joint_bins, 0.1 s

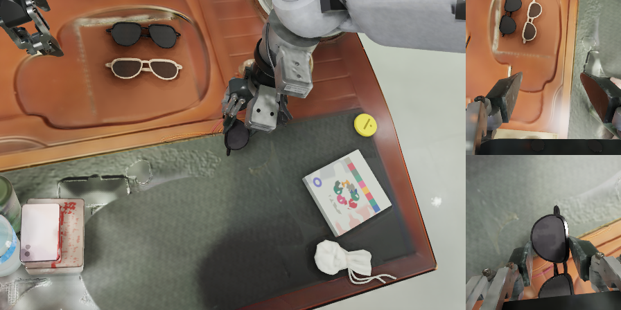R joints 33 83 -115 66 12 35 -39, 463 -52 85, -21 5 -98, 12 99 3, 42. L joints -27 -33 67 -87 -35 32 58, 521 235 269, 11 -36 -93, -97 -25 -1, 64. Camera 154 207 857, 31 -29 -91, -10 -96 27

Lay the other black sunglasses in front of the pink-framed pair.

125 128 134 125 141 114 122 0 128 128 128 128 128 128 128 186
